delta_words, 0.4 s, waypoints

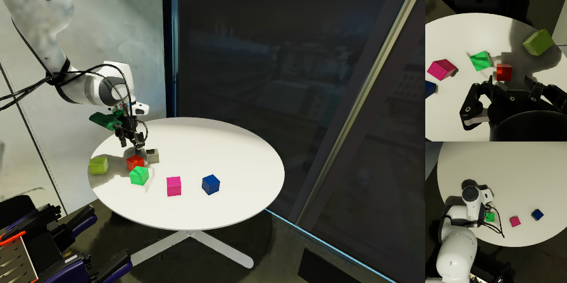R -309 412 628, -1 100 0, -86 -1 52, 89. Camera 509, 4 47 88, 100 -9 0

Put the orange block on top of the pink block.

R right 10 down 64 away 9 cw 1 tipright 1
